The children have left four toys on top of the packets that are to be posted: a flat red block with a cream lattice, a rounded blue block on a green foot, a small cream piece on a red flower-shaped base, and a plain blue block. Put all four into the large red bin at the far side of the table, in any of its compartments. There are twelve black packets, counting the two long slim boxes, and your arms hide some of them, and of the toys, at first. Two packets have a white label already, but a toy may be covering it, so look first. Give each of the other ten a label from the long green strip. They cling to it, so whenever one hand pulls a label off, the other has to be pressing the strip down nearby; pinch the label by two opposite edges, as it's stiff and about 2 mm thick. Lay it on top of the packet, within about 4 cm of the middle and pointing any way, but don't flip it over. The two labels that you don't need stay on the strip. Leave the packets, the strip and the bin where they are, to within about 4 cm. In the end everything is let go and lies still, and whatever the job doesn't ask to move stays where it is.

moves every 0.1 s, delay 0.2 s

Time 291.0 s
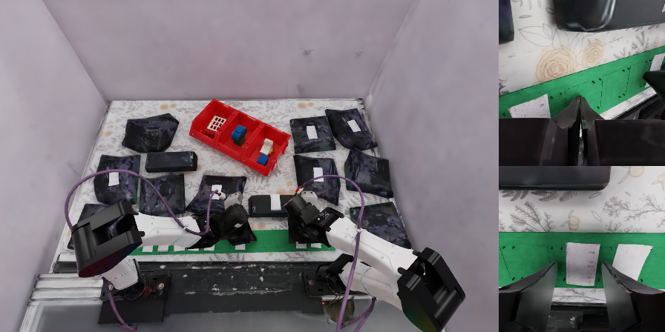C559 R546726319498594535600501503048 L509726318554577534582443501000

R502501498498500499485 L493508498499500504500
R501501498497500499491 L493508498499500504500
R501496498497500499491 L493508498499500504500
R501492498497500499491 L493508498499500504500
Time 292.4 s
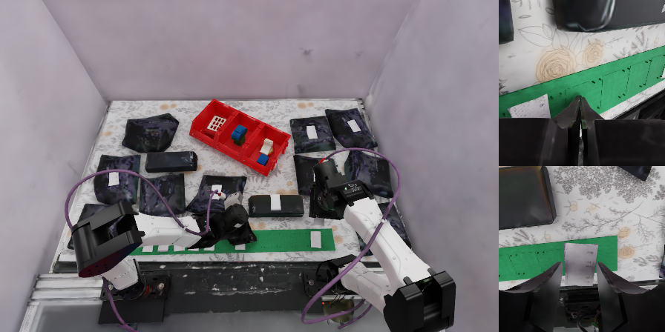C559 R565705333505595532599498490036 L509726318554577534582442501000

R555490569505486502490 L499481500502500497500
R557489572506488502490 L501476502503500495500
R559490571507489502490 L503469502503500494500
R560491570506490502490 L505464503504500493500
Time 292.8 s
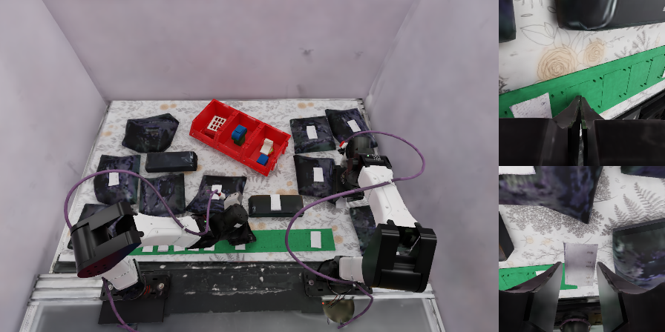C559 R584706350504596527600498494036 L509726318553577534582443501000

R561493568506491502490 L508452502503500495500
R561494567505492502490 L513442503502500496500
R550503554504493502490 L532447504502500496500
R539511541502494503490 L549457503502499496500
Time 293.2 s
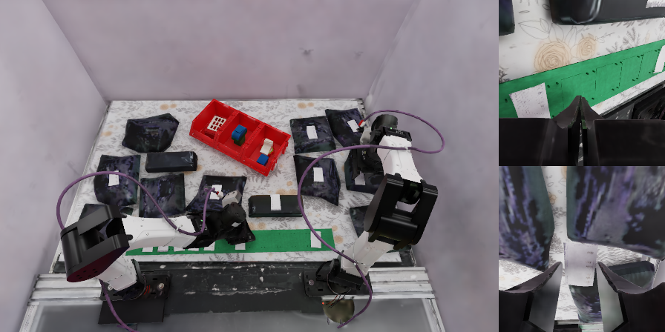C559 R603706372503595531600497497036 L509720318554577534582442501000

R521519521500495504490 L557479499
R511520513501495504490 L558499497499499502500
R505511507502496503490 L545508499
R504502508504497502490 L535506502
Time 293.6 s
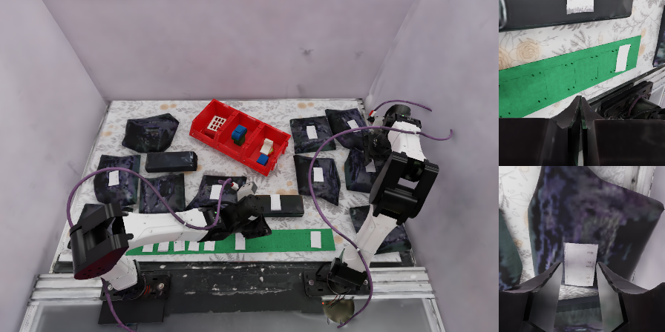C559 R613713381502596529600498500036 L525713318556576534581441499000

R503499506504497502514 L522503504502497497500
R502499504503498503512 L517502504502498495500
R502500503503498503510 L516501505503498494500
R501500502502498503500 L516501504503499493500
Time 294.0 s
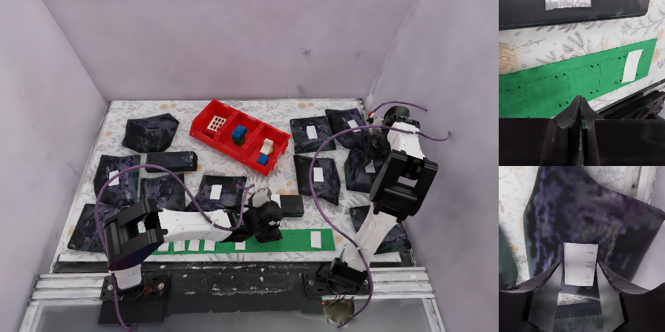C559 R613714382502595530600497501048 L530721318551580533584446501000

R498488498503498503500 L514497503503499493500
R494478495503499503500 L511494502502499494500
R476475477503499502500 L508491501502499495500
R459473459504499502500 L508489501502499495500
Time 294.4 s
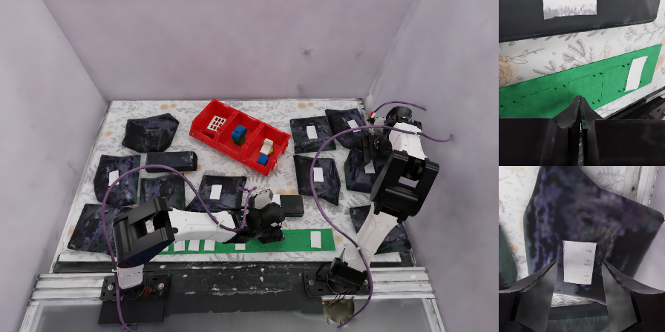C559 R614713383499595532600500502048 L532724319552578534583444501000

R443474442505500502500 L507490501502499496500
R437474443509500501500 L506490501502499496500
R435480448511500501500 L505491501502499496500
R436488448510501501500 L504492501501500497500
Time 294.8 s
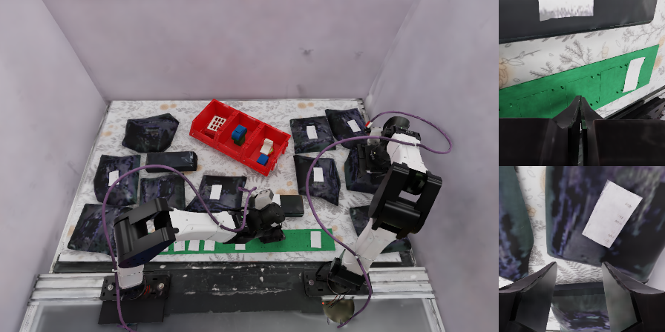C559 R601709365497595532600502503048 L533723319553577535582443501000

R437492447508503502500 L502493501
R438493446507504502500 L501494500
R440494444507505502500 L501494500
R441496440505506502500 L501494500
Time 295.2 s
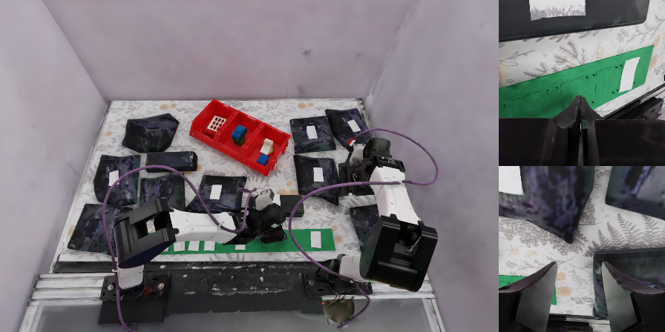C559 R581707347494592540600503507048 L534723319554576535581442500000

R446506438502507502500 L501495500
R451516438500508502500 L501495500
R472535454497510501500 L501495500
R491547471496513500500 L501495500
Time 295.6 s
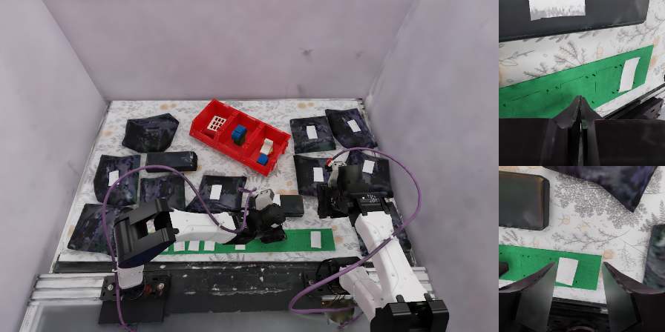C559 R560706330488587548599506514048 L534723319554576535581442500000

R506545489496515498500 L500496500
R506536501500512498500
R502516509504507499500
R500505511506505500500
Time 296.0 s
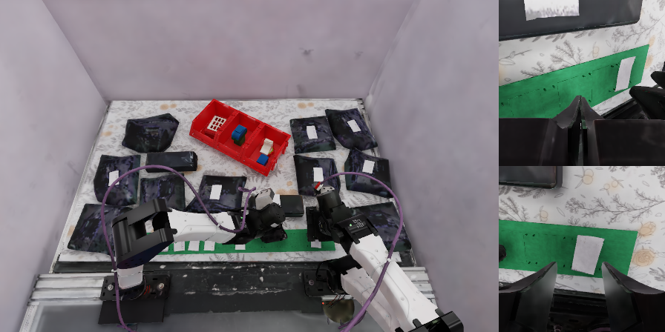C559 R558720320492591542600506507048 L534721319555575536581441500000

R500499510505504500500
R501499507504503499500
R502500505503503499500
R503500503502503498500
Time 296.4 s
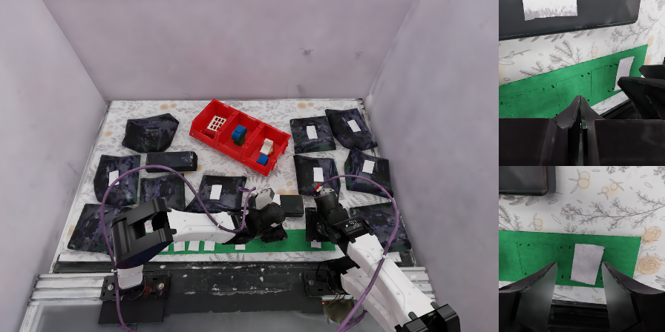C559 R558721321491589544600507505048 L534721319555575536580441500000

R502501502501502498500
hold
hold
hold
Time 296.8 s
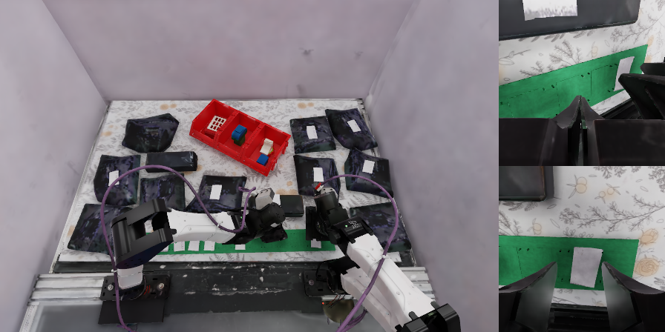C559 R558721322493589546600506503048 L534721319555575536580441500000

hold
hold
hold
R501503498498500500500 L499504500
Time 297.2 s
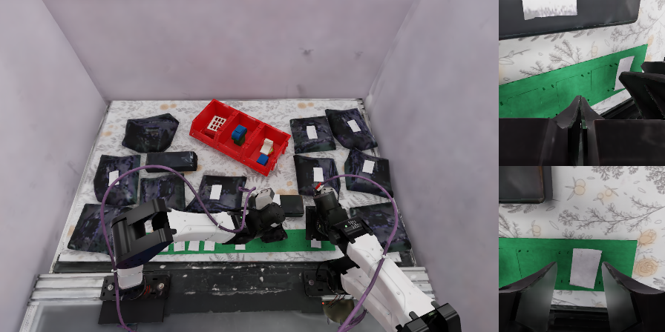C559 R558721322494589546600505503048 L534721319556575535580441500000

R501506496496500499500 L499506500500500501500
R502508494494500498500 L498510500500500502500
R502509494493500498500 L498513499499500503500
R502508494493500498500 L497516499499499504500
R502507494494500498500 L496519499499500505500
R502506495495500499500 L496521499499499505500
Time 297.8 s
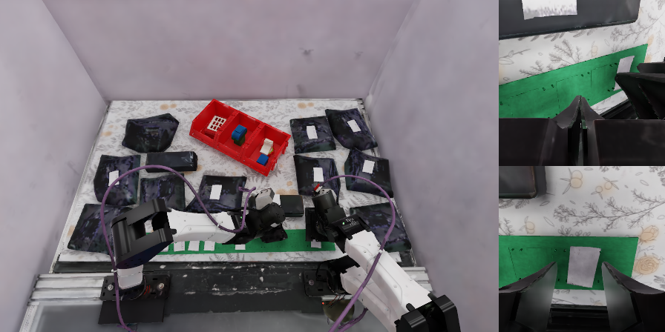C559 R559724321497592539600502502048 L534721319556575535580441500000

R501505496495500499500 L495523499499500506500
R501505495495500499500 L495524499498500506500
R501505495495500499500 L495524499499500506500
R501503496497500499500 L496521499499500505500
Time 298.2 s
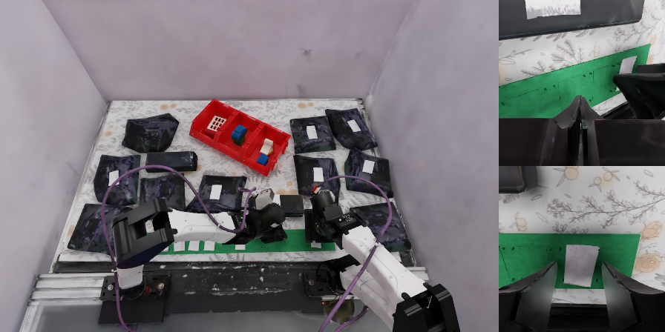C559 R559726319499594535600501502048 L534723319555576535581442500000

R501503496 L497518500499499504500
R501502497 L497517500499499504500
R501502497 L497516500499500504500
R501502497 L497516500499500504500
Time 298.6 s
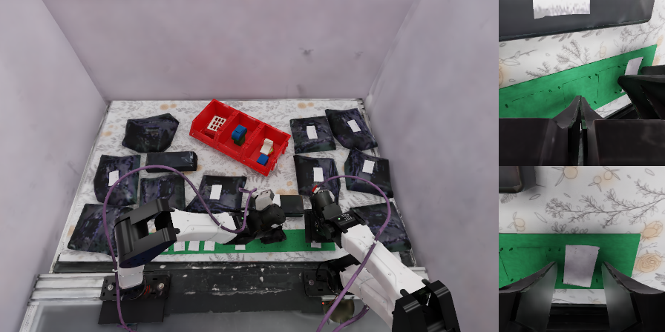C559 R559726319499594535600500502048 L534724319554577535582442501000

R501502497 L497516500499500504500
R501502497 L497514499499500503500
R501502497 L499508500
R501502497 L499505500
R501502497 L499505500
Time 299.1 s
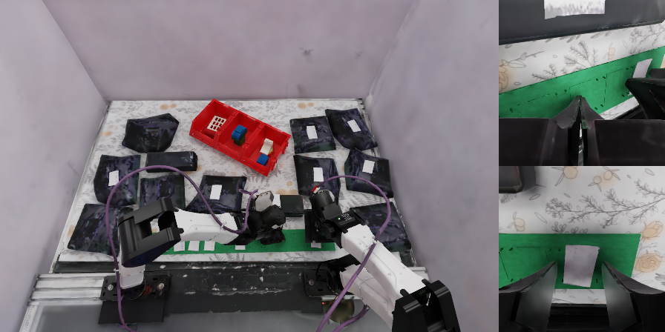C559 R559726319499594535600500502048 L533726319552578534583444501000

R501502497 L499505500
R501502497 L498505500
R501502497 L498505500
R501502497 L497505499
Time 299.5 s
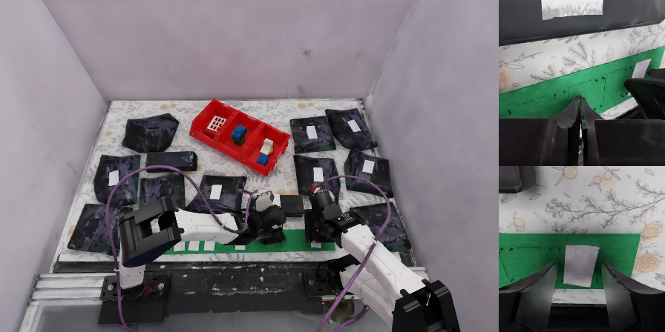C559 R559726319499594535600500502048 L534726319553578534582443501000

R501502497 L497505499
R501502497498500500479 L497506499
R501501497498500499479 L496508499500500503500
R500501497498500500484 L496508498500500503500
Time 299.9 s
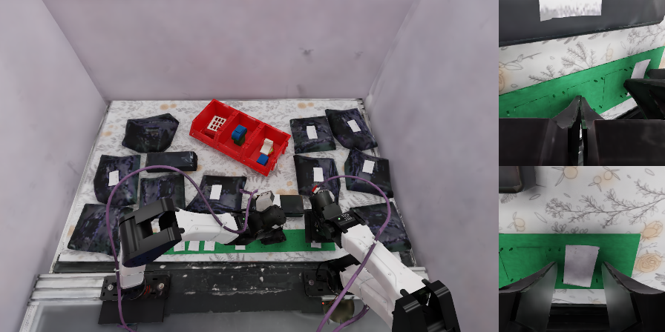C559 R560726320500594535600500502040 L534726319553577534582443501000

R499501496497500500491 L496508498499500503500
R499496496498500500491 L495508499499500503500
R499492496498500500491 L495508499499500504500
R499477496 L495508499499500504500
R499464495497500500490 L495508498499500504500
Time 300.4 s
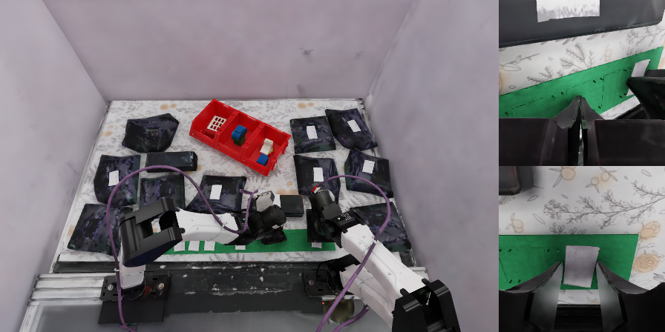C559 R560726320500594535600499502036 L534726319553577534582443501000

R508443498 L494508499499500504500
R516429499 L493508499499500504500
R544442500 L493508499499500504500
R567462499496497500490 L493508498500500504500
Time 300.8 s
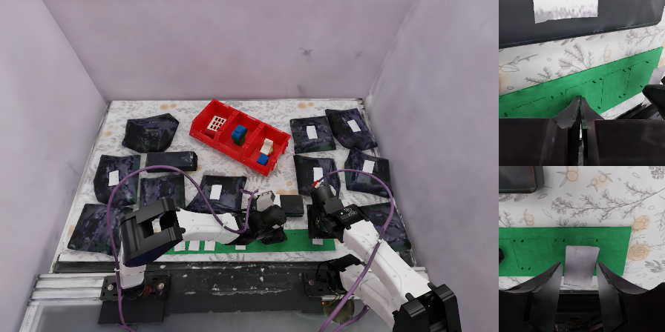C559 R562711323500593537600500499036 L534726319554577534582443501000

R583485497494494500490 L495502498500500503500
R582494500495487501490 L496496499500500501500
R578495511498481502490 L496490500501500500500
R578495519502480501490 L498484500501500498500
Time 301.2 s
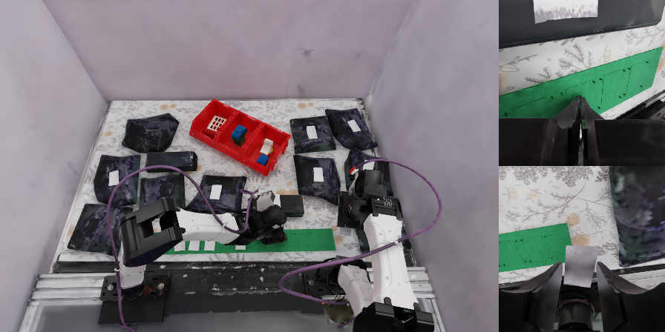C559 R589706322505596529599499485036 L534726319554577534582443501000

R566501523507481499490 L499479500502500497500
R555506524510484497490 L500473501502500496500
R534513519509487497490 L500460501502500498500
R522515516508490498490 L500448501503500500500
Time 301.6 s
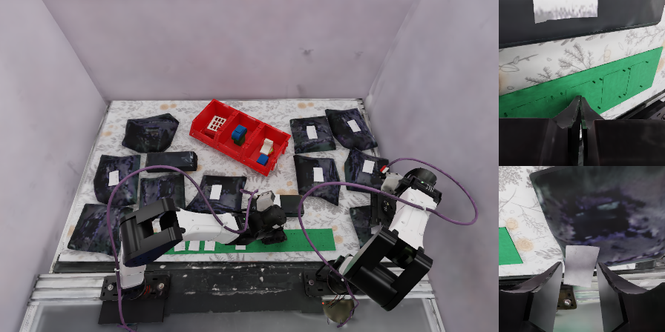C559 R608711325500597526600502495036 L534726319553577534582443501000

R513508513507493498490 L489438501503500505540
R506504509506495500490 L481430503504499508540
R502500505505496501514 L460442503505500511540
R500498504504497501512 L442460502505500514510
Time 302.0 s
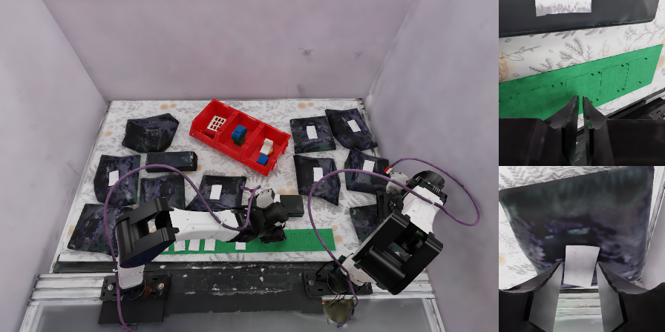C559 R613714328501596529600499500036 L532719319548581533586449502038

R499498502503498502510 L429478501504500516506
R498498502503498502500 L422490502503500518500
R496486501503498505500 L420494504503499518500
R494474500502499506500 L422493504504500518500
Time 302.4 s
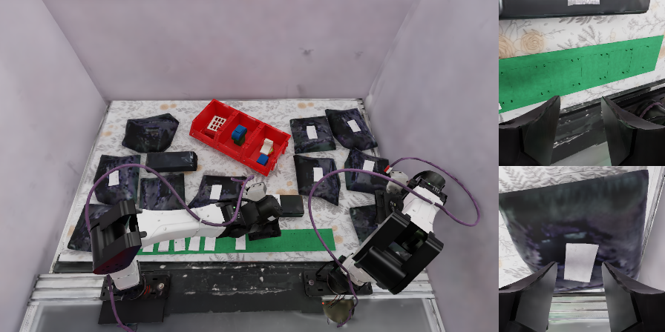C559 R613714329501595531600499501048 L517711317537587534592461501047

R473467499502499510500 L424491503504501517500
R454465499502499513500 L424491502504501516500
R426475494501499516500 L425495502504501517500
R409481492500500518500 L425499502504501518500
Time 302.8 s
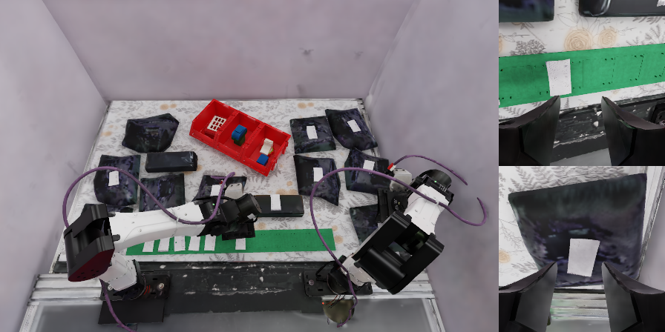C559 R608708329493594534600506503048 L493712317519592534598479502047

R399490490499501519500 L442505502504501514500
R397496486497504521500 L456510502504501510500
R400498486497506522500 L473514502504502505500
R403497487496508522500 L484516503504502502500
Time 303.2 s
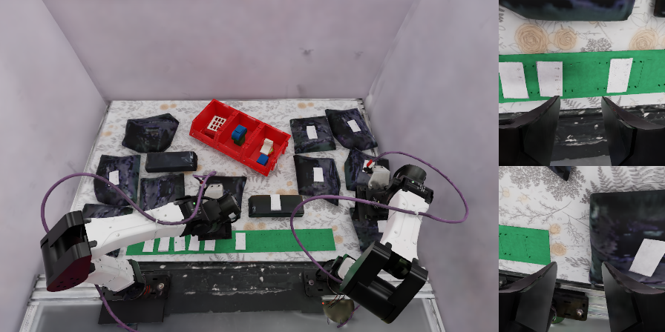C559 R584705328480591535598517511048 L479714317507594534600492502047

R406497489496509521460 L494514506505501499500
R408496493497510520460 L500513508505500497500
R409496498498512520463 L502508509505500497500
R411495502499514519492 L501504508504500498500
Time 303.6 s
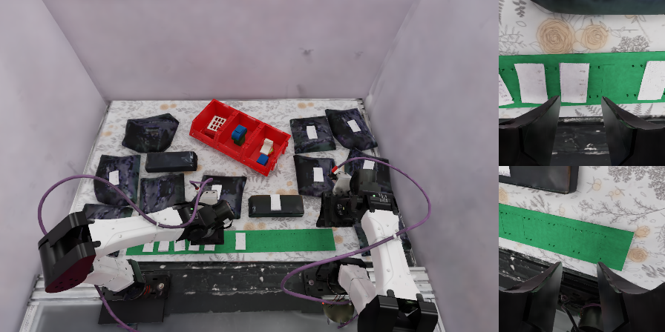C559 R553705322463587531593534515007 L474721315504594533600495501047

R412494507500516518500 L500499508504500498500
R412493511501517517500 L500496507504500498500
R416499515502517518500 L498496506504500499500
R419506517503517518500 L497496505504500499500
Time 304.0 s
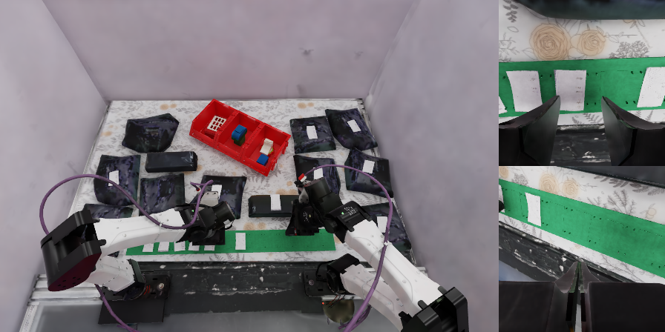C559 R526706316449582526586548515000 L475723316506594534600494501047

R444522519504516515500 L497496505503500500500
R463528520506514512500 L498495504
R479525521507511510500 L500494503
R484518520508509509500 L501495502
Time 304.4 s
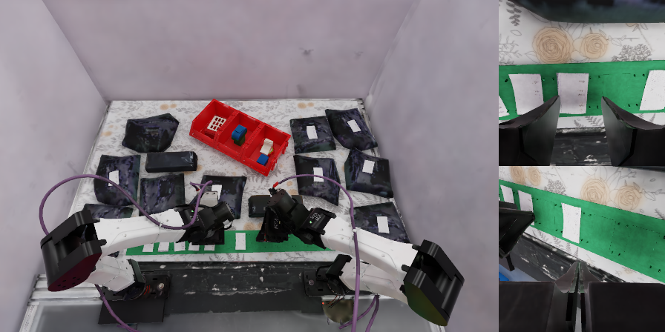C559 R509716315445579526583555507000 L474723317505593535600495501047

R485503519508506508500 L501497501
R486494516508505508500
R488489514507504506500
R492491511505504504500
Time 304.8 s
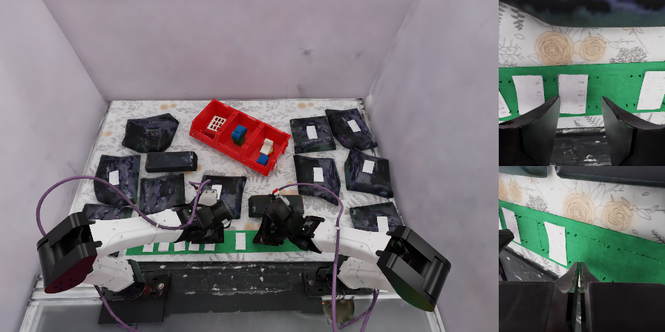C559 R508723317444577530581558504000 L474722318506593537600493500047

R495494508504504503500
R496495507503504502500
R496496506503503502500
R497497504
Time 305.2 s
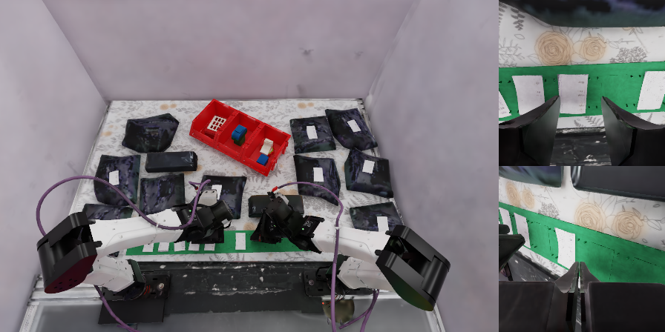C559 R506722319442574533580560504000 L474722318506593537600493500047

R498498502
hold
hold
hold
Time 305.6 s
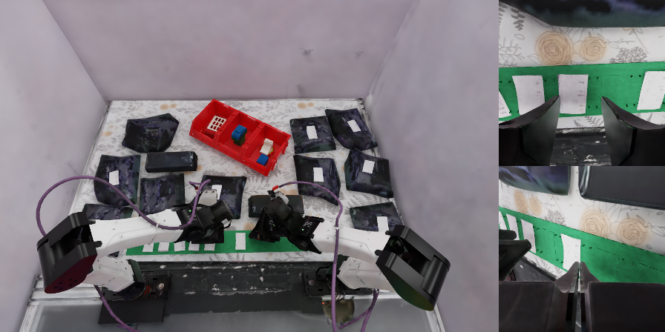C559 R505721320442573536579561504000 L474722318506593537600493500047

hold
R501503498499499499500 L500503499
R502505498499499498500 L499506498499500502500
R503509497498499497500 L498508498498500503500
R504512497497499496500 L497510497498500504500
R504514496496499495500 L497509498498500503500
R504513496496499495500 L498508498498500503500
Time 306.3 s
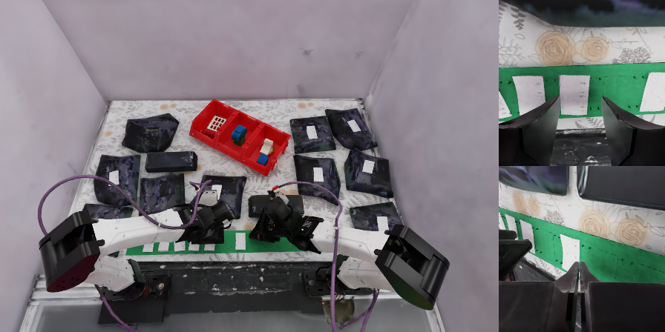C559 R506723320443575535580560503000 L474724317503593536600496500047

R504511496497499496500 L498507498498500503500
R504510497497499496500 L498508498498500503500
R503508497497499497500 L498506498
R503509497497499497500 L499505498
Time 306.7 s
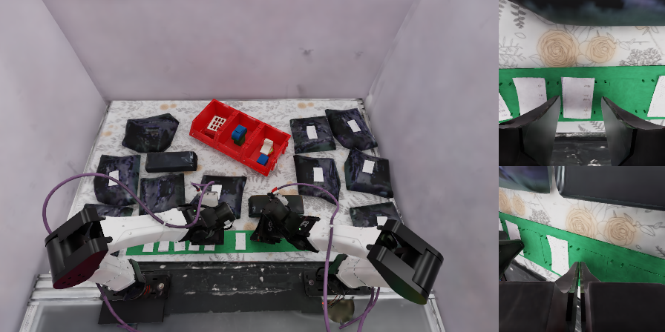C559 R507725319446577533582557501000 L473726317501594534600499500047

R503506497498499497500 L500503499
R503506497498499497500 L500503499
R504506497498500497500 L500503499
R504506497498500497500 L500503499
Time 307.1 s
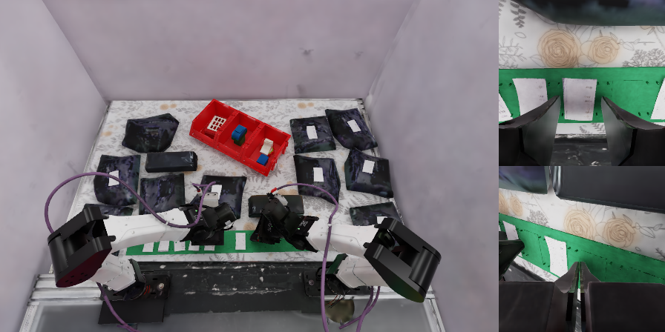C559 R506726319446577533582557501000 L473726317500594534600500500047

R504506497498500497500 L500503499
R504506497498499497500 L500503499
R504506497498499497500 L500503499
R504506497498499497500 L500502499
R504506497498499497500 L500502499
R505506496498500497500 L500502499
R505506496498500497500 L499502499
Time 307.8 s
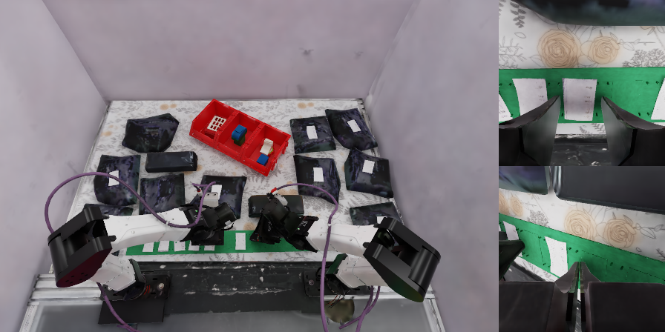C559 R506726320445577533582558501000 L473726317500594534600500500047

R505506496498500497500 L499502499499500501480
R505506496498499497500 L499501499499500501480
R505506496498499497500 L499501499499500501484
R505506496498500497500 L499501498499500501491
R505506496498500497500 L499496499499500501491
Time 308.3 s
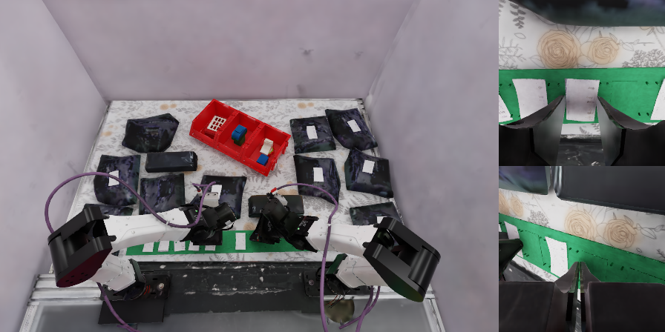C559 R506726320445577533582558501000 L473726317500594534600500500037

R505506496498500497500 L499491499499500501491
R505506496498500497500 L499478499
R505506496498500497500 L499465499
R505506496498500497500 L497443505
R505506497498500497500 L496424512
